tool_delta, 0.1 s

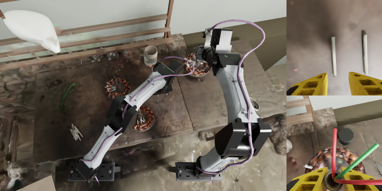R 265 619 480, 2 70 71, 100 -1 -2, 16. L 81 824 380, -3 99 17, 98 0 18, 25. Camera 867, -1 92 39, 100 1 0

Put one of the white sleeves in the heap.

R508500499500504500484 L507498513500500500501
